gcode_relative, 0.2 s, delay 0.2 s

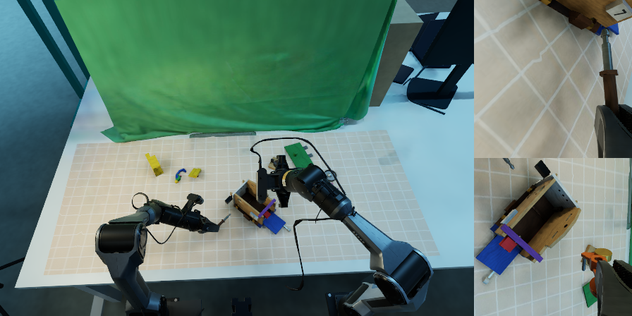R 319 -66 256, 47 28 -84, 87 1 49, 6. L 254 121 61, -3 -80 -60, -51 -51 70, 8. Camera -112 33 1027, 56 0 -83, -2 -100 -2

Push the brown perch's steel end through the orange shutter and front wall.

T1 G91 G1 X-2.7 Y19.6 Z-16.8 A-2.0 B0.3 C4.9 S0.0
T2 G91 G1 X0.3 Y0.3 Z-0.3 A0.0 B0.0 C0.0 S0.0
